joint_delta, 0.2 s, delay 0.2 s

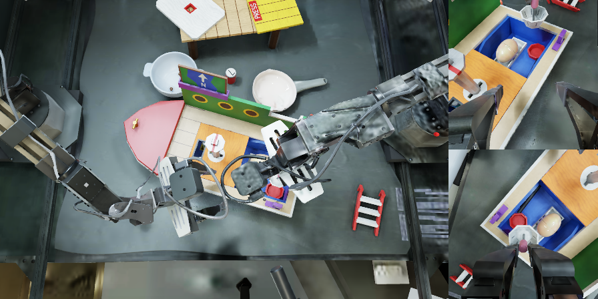R joints 21 8 7 0 71 -3, -152 -104 146, -2 3 -100, 90 44 0, 10. L joints -41 15 27 81 47 -119, -178 31 115, 26 -81 -53, -95 -31 0, 62. Camera -313 20 825, 30 -1 -95, 0 -100 1

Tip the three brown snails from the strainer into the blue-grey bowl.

R504549539501435491490 L500500500500500500501
